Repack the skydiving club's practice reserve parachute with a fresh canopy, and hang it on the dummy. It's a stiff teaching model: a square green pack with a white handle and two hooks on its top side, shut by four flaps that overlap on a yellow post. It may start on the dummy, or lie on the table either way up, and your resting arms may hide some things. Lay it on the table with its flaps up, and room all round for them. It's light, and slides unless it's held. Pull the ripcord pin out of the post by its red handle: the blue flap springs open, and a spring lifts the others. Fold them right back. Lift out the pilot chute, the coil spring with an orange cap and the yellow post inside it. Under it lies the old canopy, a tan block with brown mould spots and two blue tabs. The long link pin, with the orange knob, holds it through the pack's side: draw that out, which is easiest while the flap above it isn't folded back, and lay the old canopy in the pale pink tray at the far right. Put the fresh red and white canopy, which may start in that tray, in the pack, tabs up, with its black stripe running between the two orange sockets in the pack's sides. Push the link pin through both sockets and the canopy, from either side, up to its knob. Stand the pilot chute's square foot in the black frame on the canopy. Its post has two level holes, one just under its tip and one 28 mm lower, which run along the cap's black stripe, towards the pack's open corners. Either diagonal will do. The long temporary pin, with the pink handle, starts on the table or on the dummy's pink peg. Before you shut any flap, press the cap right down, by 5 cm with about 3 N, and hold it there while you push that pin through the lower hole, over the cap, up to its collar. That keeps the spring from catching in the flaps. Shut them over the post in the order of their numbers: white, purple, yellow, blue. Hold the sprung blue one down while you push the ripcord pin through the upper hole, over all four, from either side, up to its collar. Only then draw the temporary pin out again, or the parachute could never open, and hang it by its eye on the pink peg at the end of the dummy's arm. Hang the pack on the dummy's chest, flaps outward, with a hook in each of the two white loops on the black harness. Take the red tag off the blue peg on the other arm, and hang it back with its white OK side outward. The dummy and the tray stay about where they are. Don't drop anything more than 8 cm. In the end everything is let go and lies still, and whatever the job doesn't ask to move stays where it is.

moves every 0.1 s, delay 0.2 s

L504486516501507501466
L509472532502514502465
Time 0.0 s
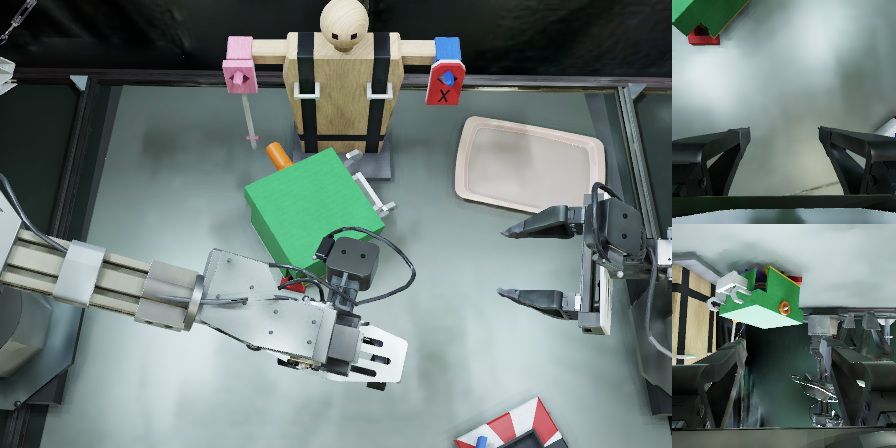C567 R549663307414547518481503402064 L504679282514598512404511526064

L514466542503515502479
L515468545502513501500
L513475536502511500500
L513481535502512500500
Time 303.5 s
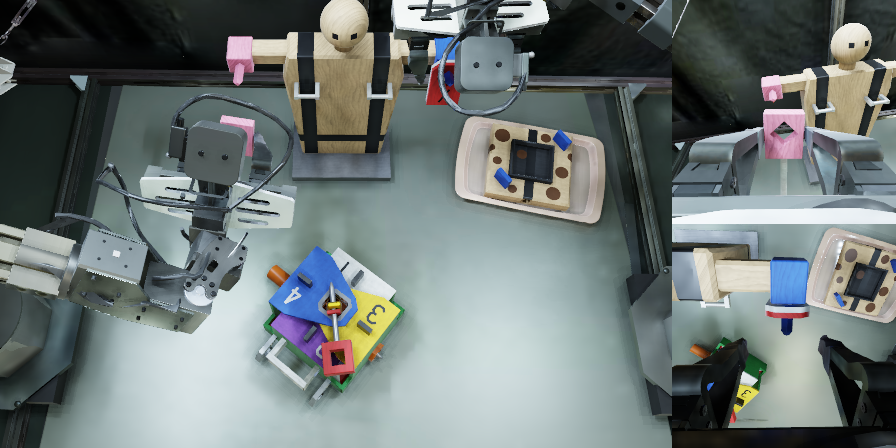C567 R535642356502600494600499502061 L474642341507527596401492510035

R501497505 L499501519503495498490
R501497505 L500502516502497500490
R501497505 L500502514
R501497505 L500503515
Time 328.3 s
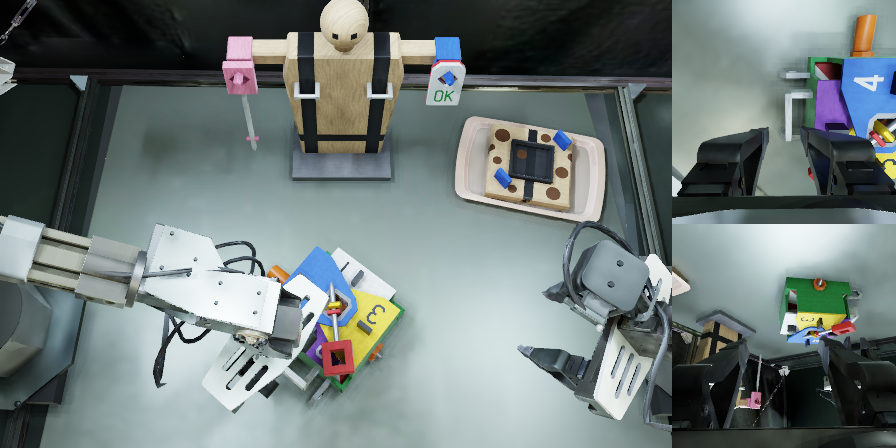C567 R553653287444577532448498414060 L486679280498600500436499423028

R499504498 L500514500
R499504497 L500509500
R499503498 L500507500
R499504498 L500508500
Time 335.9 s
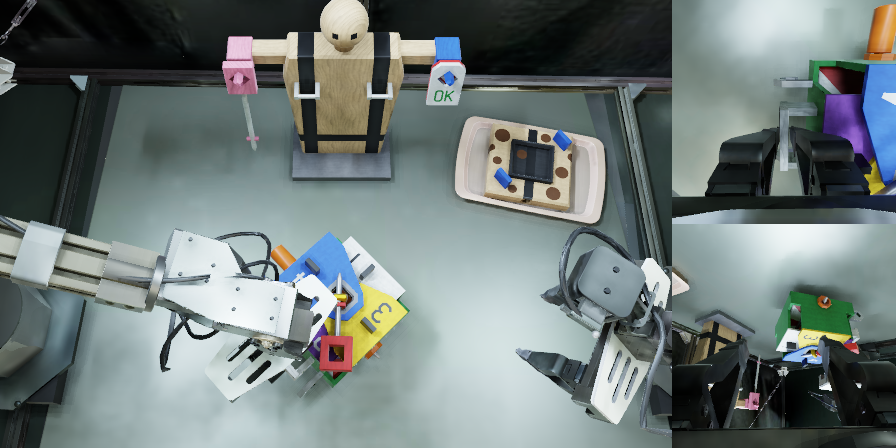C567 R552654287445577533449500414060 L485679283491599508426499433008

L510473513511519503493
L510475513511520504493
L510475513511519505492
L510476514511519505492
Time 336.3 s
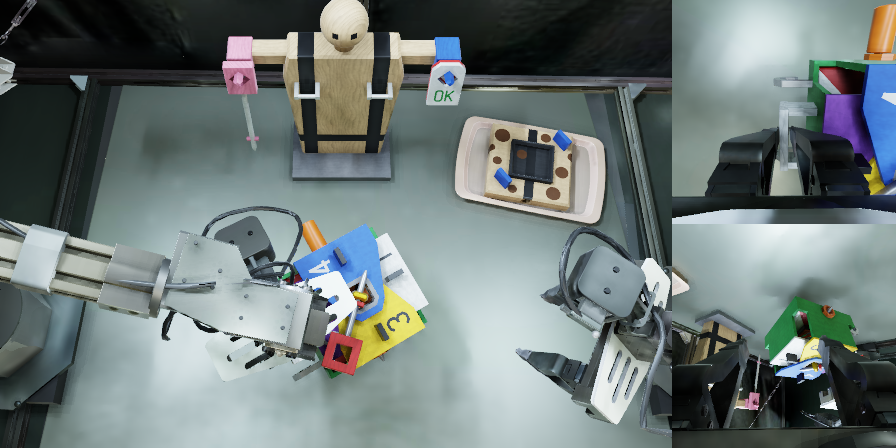C567 R552654287445577533449500414060 L487671288489597521412500452008

L510476514511518506492
L511476514511518506493
L510477514511518506493
L510477514511518506493
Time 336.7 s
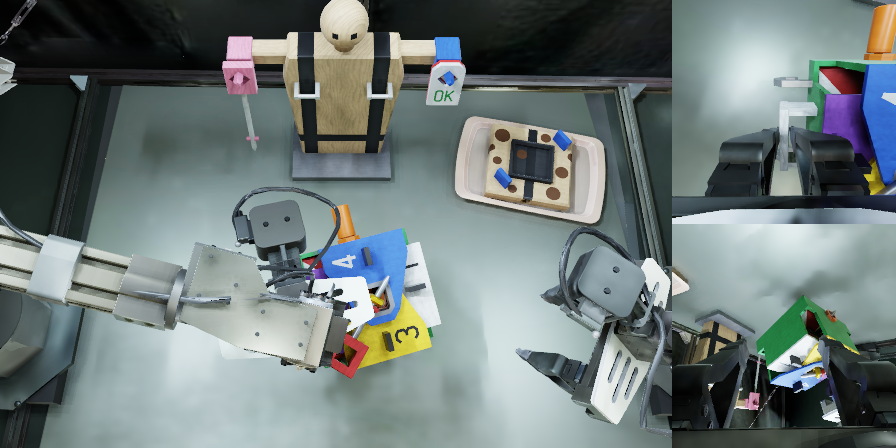C567 R552654287445577533449500414060 L488665292485592535404494474008

L510478513511518507493
L510478514512517507493
L510478514512516508493
L510479515512516508493
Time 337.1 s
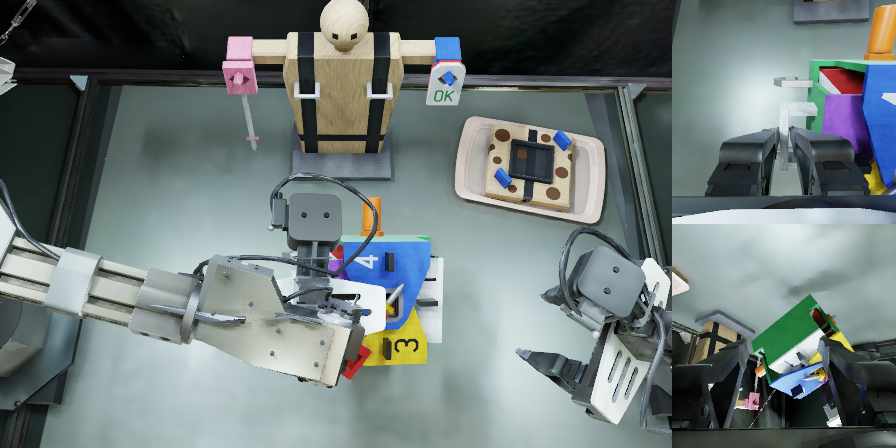C567 R552654287445577533449500414060 L490661297484586549401484496008

L510480514511516508493
L510479514511516508493
L510479514512515509493
L510479515512515509493
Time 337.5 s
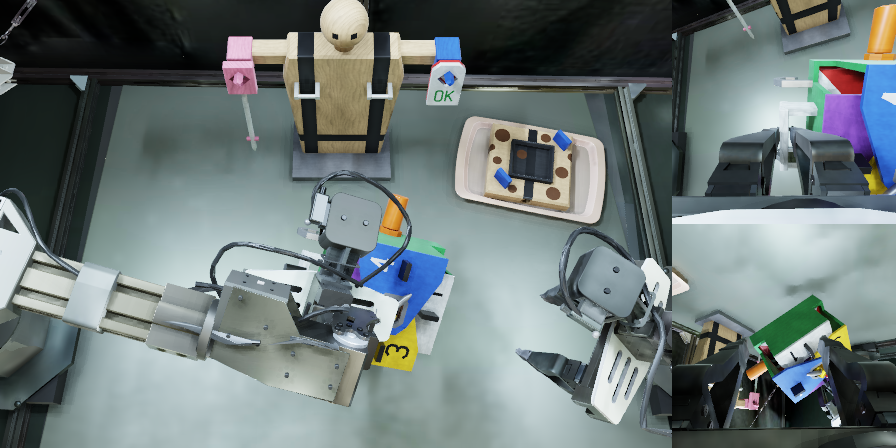C567 R552654287445577533449500414060 L492657302483577562406469514008

L510479515512514509493
L510478515513513509493
L509478515513513510493
L509478514513513511493
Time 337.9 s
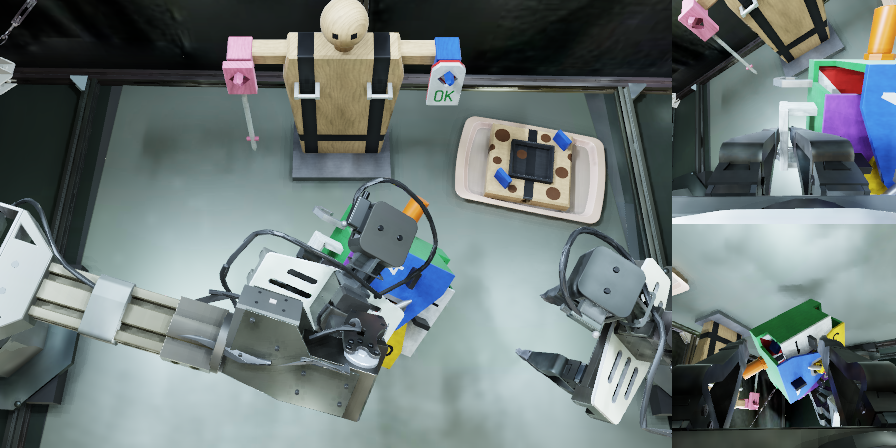C567 R552654287445577533449500414060 L494653307484566573417451526008

L510479514513512511493
L510479514513512511493
L509480515513511511493
L508481515513511511493
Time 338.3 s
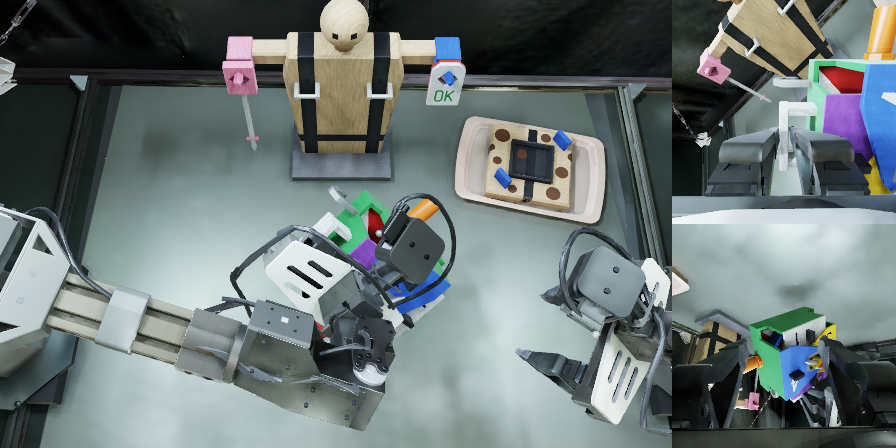C567 R552654287445577533449500414060 L496650312486553584432433531008

L508484515514511513493
L508485515514510513493
L508486516514509514493
L507487516515509514493
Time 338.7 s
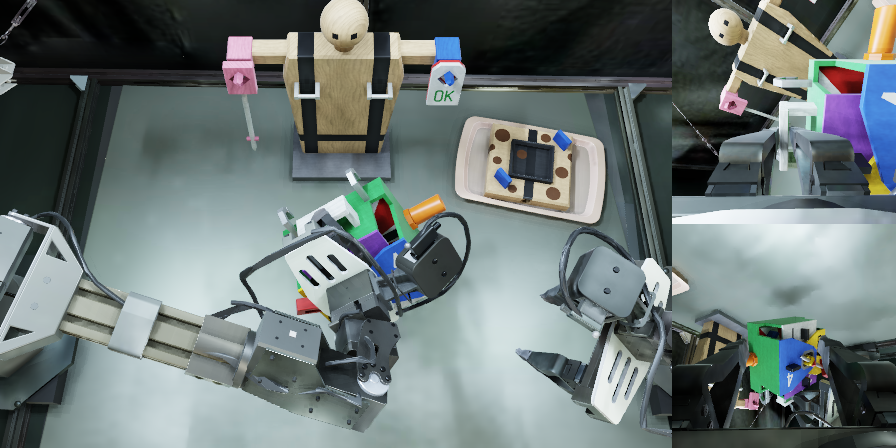C567 R552654287445577533449500414060 L498647317489539591451418529008

L507487517515508514493
L507488518515507514493
L507488519515506514493
L506489519515506514493
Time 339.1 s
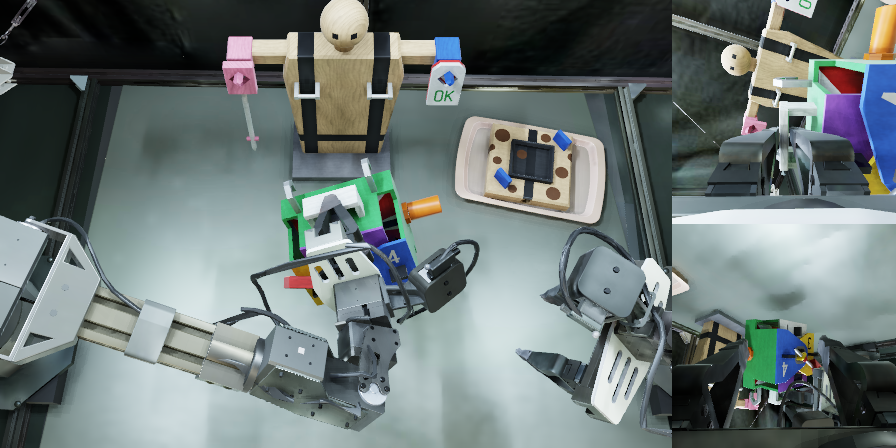C567 R552654287445577533449500414060 L501646321493523597472406520008

L506491522515506514493
L507493524516506514493
L505496526512504509493
L504497525508502504493
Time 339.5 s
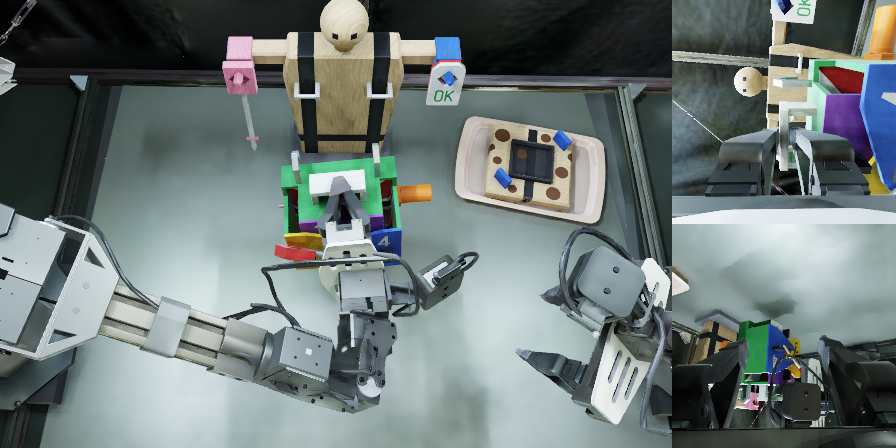C567 R552654287445577533449500414060 L503646328498506600494400506008

L503496522505502501493
L502494514504501500493
L501493511503501499493
L501494509503501498493
